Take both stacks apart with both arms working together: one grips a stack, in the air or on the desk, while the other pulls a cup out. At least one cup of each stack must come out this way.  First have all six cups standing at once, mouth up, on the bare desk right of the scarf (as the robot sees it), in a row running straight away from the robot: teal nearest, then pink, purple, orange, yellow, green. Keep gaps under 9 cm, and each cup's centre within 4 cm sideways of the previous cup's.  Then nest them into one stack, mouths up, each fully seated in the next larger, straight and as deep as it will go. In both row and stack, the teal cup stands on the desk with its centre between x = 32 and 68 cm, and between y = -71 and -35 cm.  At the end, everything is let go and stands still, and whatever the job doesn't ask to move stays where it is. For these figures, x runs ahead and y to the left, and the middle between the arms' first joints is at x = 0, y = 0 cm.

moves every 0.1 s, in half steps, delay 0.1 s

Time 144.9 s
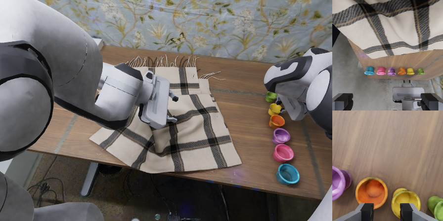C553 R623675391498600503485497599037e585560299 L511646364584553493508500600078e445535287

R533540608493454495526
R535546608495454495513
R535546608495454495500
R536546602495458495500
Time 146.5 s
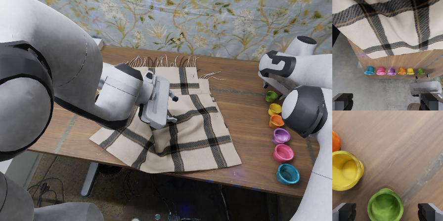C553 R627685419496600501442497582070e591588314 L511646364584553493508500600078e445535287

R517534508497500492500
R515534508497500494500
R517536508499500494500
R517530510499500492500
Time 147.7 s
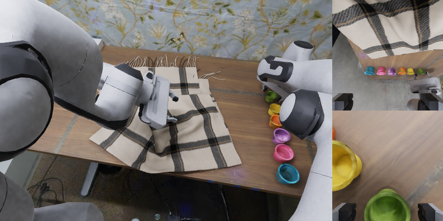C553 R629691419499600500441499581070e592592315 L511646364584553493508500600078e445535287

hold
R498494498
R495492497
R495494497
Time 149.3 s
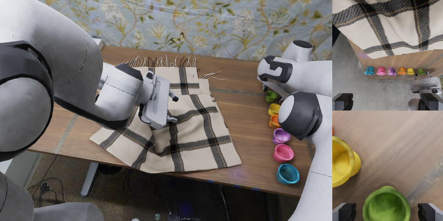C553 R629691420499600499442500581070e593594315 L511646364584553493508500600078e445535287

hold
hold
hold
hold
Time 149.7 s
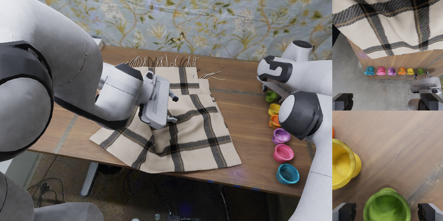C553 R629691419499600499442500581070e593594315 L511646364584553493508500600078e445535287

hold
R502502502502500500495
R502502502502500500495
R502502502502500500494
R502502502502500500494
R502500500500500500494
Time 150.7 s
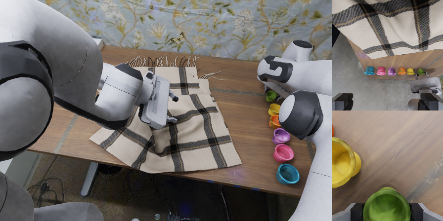C553 R629691420499600500442500581049e593594315 L511646364584553493508500600078e445535287

R500498498500500500495
R500498498500500500495
R500498500500500500507
R500498500
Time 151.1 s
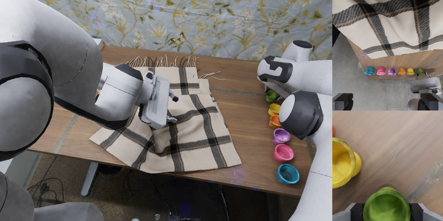C553 R629691420499600500442500581049e592593315 L511646364584553493508500600078e445535287

R500482500
R500466500
R500440498
R497420496
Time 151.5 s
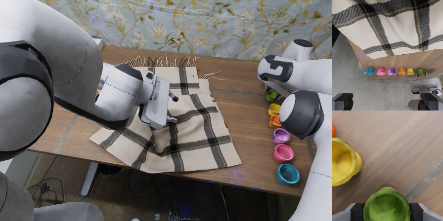C553 R629689420500600501442499581049e592592315 L511646364584553493508500600078e445535287

R497418492
R495424491
R494452475496496503500
R492480459496490503500
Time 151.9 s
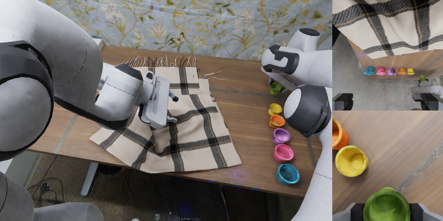C553 R629677421501600501441499581049e592586313 L511646364584553493508500600078e445535287

R491498433496478503500
R491506419498472502500
R492502428499474504500
R489496433499476504500
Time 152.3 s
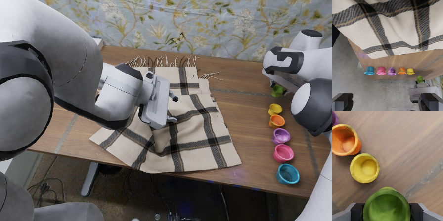C553 R629676413501600500436501577049e591578310 L511646364584553493508500600078e445535287

R488492443501476504500
R489492451501476504500
R490494457503480504500
R493496465503482504500
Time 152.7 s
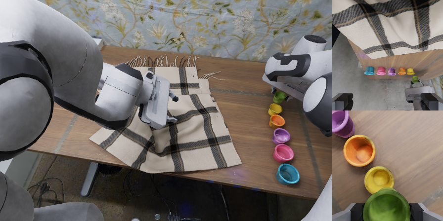C553 R628676405501600499429501570049e592571305 L511646364584553493508500600078e445535287

R494502475503486504500
R495506480501488504500
R498510486500490502500
R499512490502490502500
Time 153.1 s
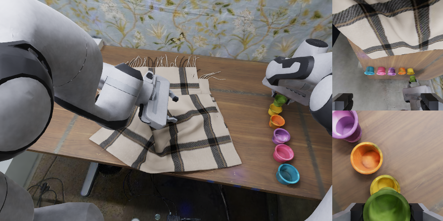C553 R627677401501600499426501567049e592568303 L511646364584553493508500600078e445535287

R499512492502490502500
R501508494503492504500
R502502498503492504500
R502498502503494504500
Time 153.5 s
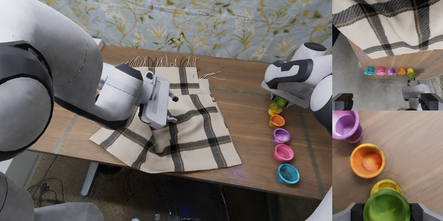C553 R627679399501600499425501566049e592568303 L511646364584553493508500600078e445535287

R503494504503494504500
R501494504503494504500
R501496504503494504500
R502496502
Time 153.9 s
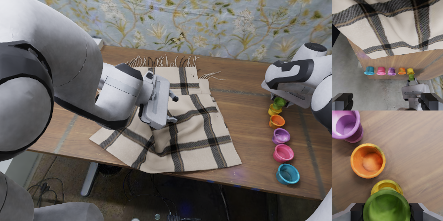C553 R627679399500600499424501565049e593568303 L511646364584553493508500600078e445535287

hold
hold
hold
hold
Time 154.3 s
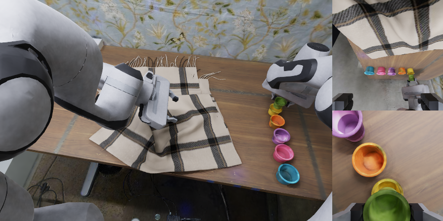C553 R627679399499600500423499563049e594568302 L511646364585553493508500600078e445535287

hold
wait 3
R500516502
R503530506
R503542506
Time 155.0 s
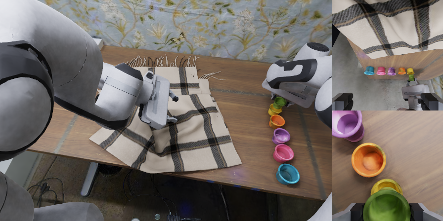C553 R627679399499600500423499563049e594568302 L511646364585553493508500600078e445535287

R503550508
R505548507
R505544507
R507538507
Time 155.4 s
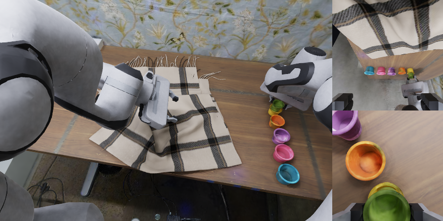C553 R626683399498600500422499563049e594570303 L511646364585553493508500600078e445535287

R507534509
R507528509
R509522509
R509518509
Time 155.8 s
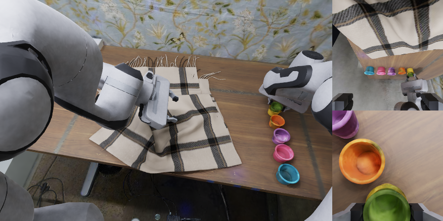C553 R626687399498600500422499563049e595571304 L511646364585553493508500600078e445535287

R510514511
R510514511
R510514511500502498523
R505510509500502498523
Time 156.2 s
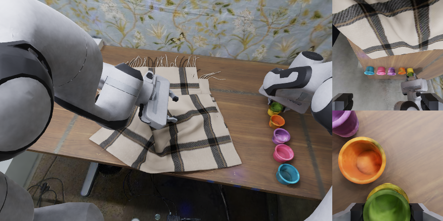C553 R627687399498600500422499563052e595572304 L511646364585553493508500600078e445535287

R503508508500502498515
R499502506
R496498503
R496496501
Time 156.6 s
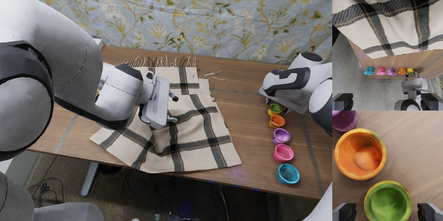C553 R627689400499600500422499563070e595574305 L511646364585553493508500600078e445535287

R498496498
R499496496
R501502494
R499508492
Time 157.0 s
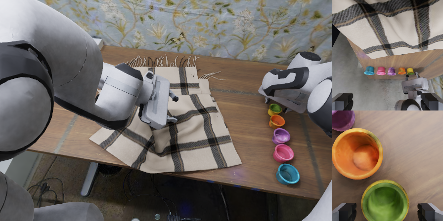C553 R627689400499600500423499564070e595574306 L511646364585553493508500600078e445535287

R497510492
R497510492
R495508495
R497506494
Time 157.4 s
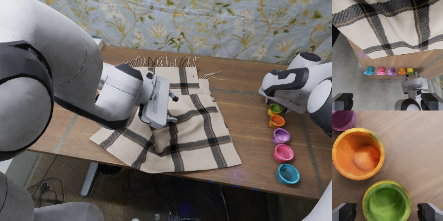C553 R627690400500600500423500564070e595574306 L511646364585553493508500600078e445535287

R497504496
R497504496
R497504496
R497504496
R497502496
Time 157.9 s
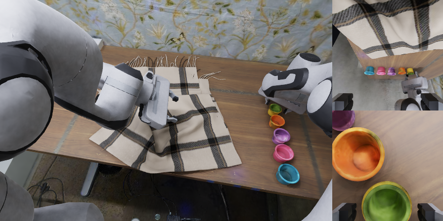C553 R627690400499600500423500564070e595574306 L511646364585553493508500600078e445535287

hold
hold
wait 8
R500498498500500500495
R500498498500500500495
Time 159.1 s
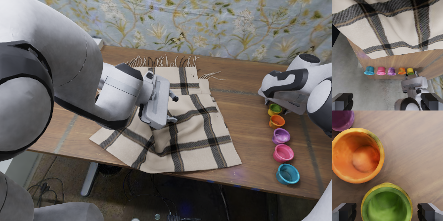C553 R627691400499600500423500564069e595574306 L511646364585553493508500600078e445535287

R500498498500500500494
R500498498500500500494
R500498498500500500494
R500498498500500500494
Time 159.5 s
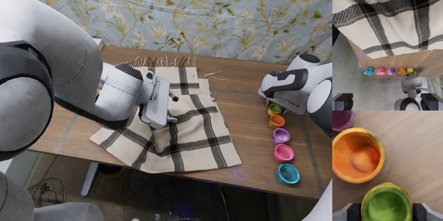C553 R627691400500600500423500564055e595574306 L511646364585553493508500600078e445535287

R500498498500500500495
R500498498500500500495
R500482498500500500507
R500464498
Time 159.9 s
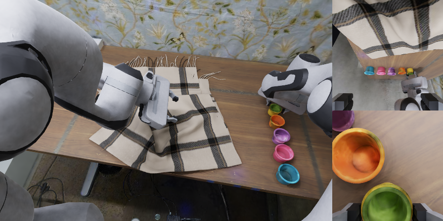C553 R627690400500600500423500564055e595574306 L511646364585553493508500600078e445535287

R500438500
R500418498
R497418494
R495424493
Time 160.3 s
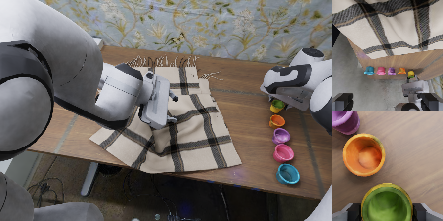C553 R628683400501600501423500564055e594570304 L511646364585553493508500600078e445535287

R491454479497494505500
R489480465497488505500
R484498446497478505500
R485506433497470505500
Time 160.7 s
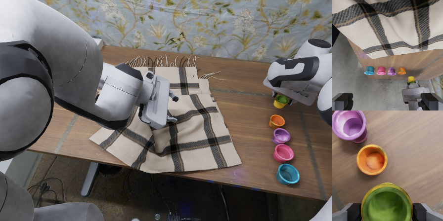C553 R627675398501600500422501562055e593565300 L511646364585553493508500600078e445535287

R488504445499472504500
R489500449500474502500
R490496457500476502500
R491496461502478502500
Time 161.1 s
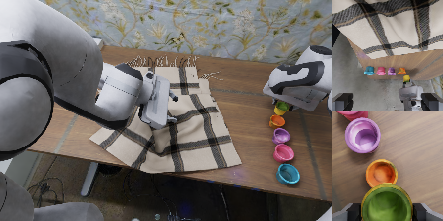C553 R625676390500600499415501553055e593561296 L511646364585553493508500600078e445535287

R491496465500480502500
R494498473500482502500
R495502480500484502500
R498508488502488502500
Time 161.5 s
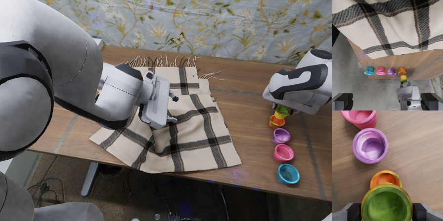C553 R624676385500600499412501547055e593558294 L511646364585553493508500600078e445535287

R499514492502490502500
R501516492502490502500
R501512496500490502500
R502508500500492502500
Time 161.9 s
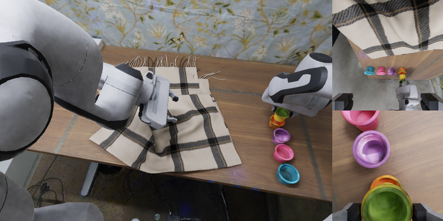C553 R623678383501600499410501544055e593557293 L511646364585553493508500600078e445535287

R505504503500494502500
R505502503503494504500
R505502505503494504500
R505502503503494504500
R503502504
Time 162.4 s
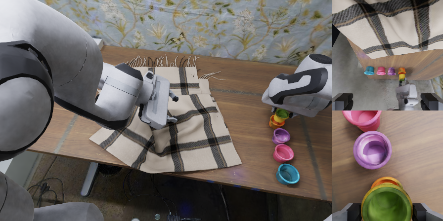C553 R623678383500600499410501543055e593557293 L511646364585553493508500600078e445535287

R501504504
R499504504
R499504504
R499504504
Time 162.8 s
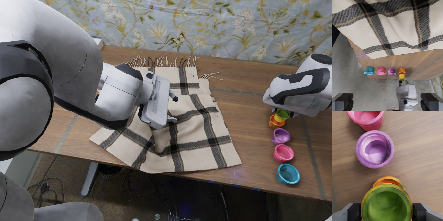C553 R624678383500600500409500541055e594557292 L511646364585553493508500600078e445535287

R499506504
R499506504
R499504504
R499502504
R501500504
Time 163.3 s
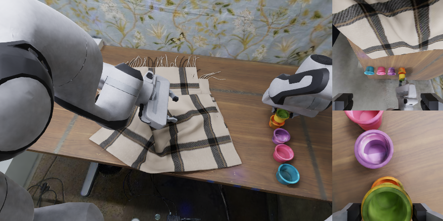C553 R624678383500600500409500541055e594558293 L511646364585553493508500600078e445535287

R501498504
R501498504
hold
hold
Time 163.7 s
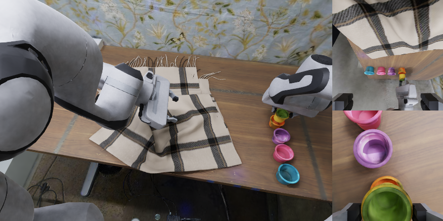C553 R624678383499600500409499541055e594558293 L511646364585553493508500600078e445535287

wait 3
R502514502
R503528504
R503540504
R503546506
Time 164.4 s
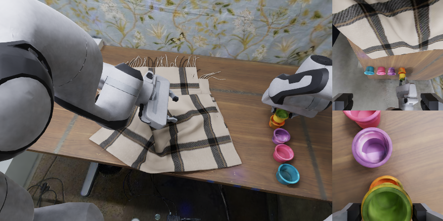C553 R624680383499600500409499541055e594559294 L511646364585553493508500600078e445535287

R505540505
R506534503
R506526501
R508520499
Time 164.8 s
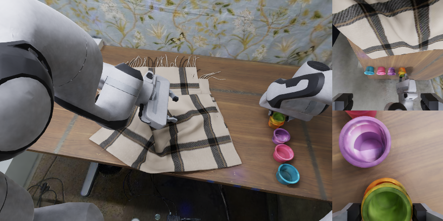C553 R623686384497600500409497542055e596562296 L511646364585553493508500600078e445535287

R508514499499500494500
R508508499499498494500
R508504501499498494500
R506502501499498492500
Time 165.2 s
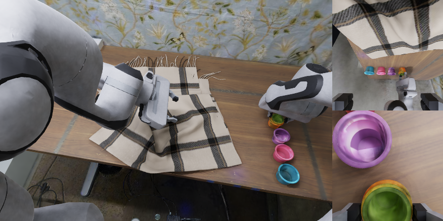C553 R623688384496600500409497542055e597563297 L511646364585553493508500600078e445535287

R506500501499498492500
R506500499499498492522
R506500499499498494522
R504500499499500494514
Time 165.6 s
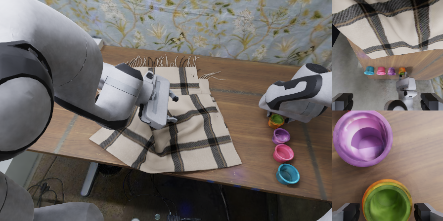C553 R623688384497600500409498542070e597564297 L511646364585553493508500600078e445535287

hold
hold
hold
hold
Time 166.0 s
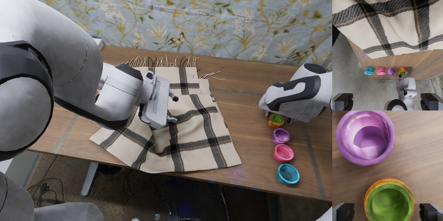C553 R624689384499600499409500541074e596564297 L511646364585553493508500600078e445535287

hold
R499504496
R497508492
R494514489
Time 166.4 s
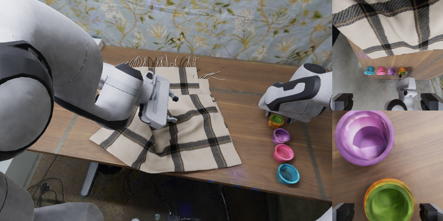C553 R624689384500600499409500542074e596564297 L511646364585553493508500600078e445535287

R494514489
R495512491
R495508493
R495504493
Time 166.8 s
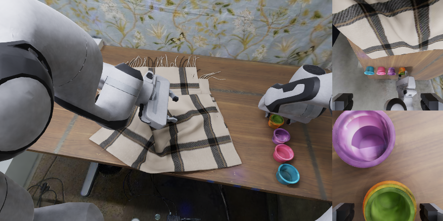C553 R624690384500600499409500542074e596564298 L511646364585553493508500600078e445535287

R495504495
R497504492
R497502494
R497502494
hold
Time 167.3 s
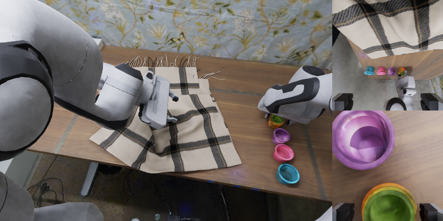C553 R623690383500600499409500542074e596564298 L511646364585553493508500600078e445535287

hold
hold
hold
hold
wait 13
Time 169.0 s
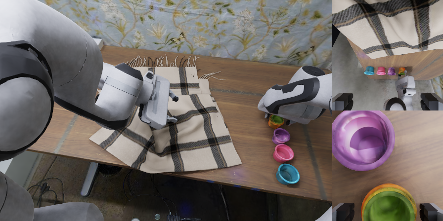C553 R623690383500600500409500542074e596564298 L511646364585553493508500600078e445535287

R500500498500500500495
R500500498500500500495
R500500498500500500494
R500500500500500500494
R500500500500500500494
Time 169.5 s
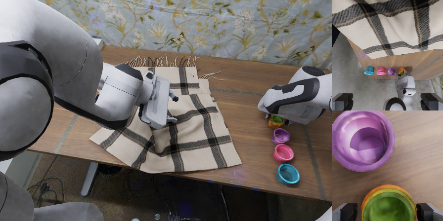C553 R623690383500600499409500542063e596564297 L511646364585553493508500600078e445535287

R500500500500500500494
R498496498500500500495
R498498498500500500495
R500478500500500500507
